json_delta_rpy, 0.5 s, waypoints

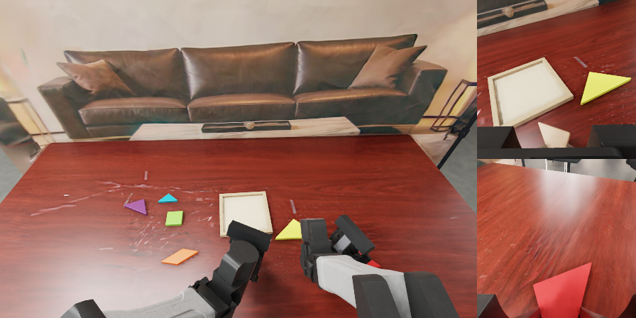R 405 -318 13, 39 -80 -46, -90 -43 -1, 46. L 401 -52 56, 84 -31 -44, -37 -92 -7, 22. Camera 72 -33 702, 73 1 -68, 1 -100 -1

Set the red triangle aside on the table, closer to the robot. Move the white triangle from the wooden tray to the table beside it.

{"right": {"position": {"x": 2.1, "y": 0.3, "z": 1.2}, "rotation": {"roll": 0.3, "pitch": -0.6, "yaw": -0.1}, "grip": 0.49}, "left": {"position": {"x": -6.5, "y": 0.5, "z": -16.4}, "rotation": {"roll": 1.4, "pitch": 1.0, "yaw": -0.5}, "grip": 0.15}}
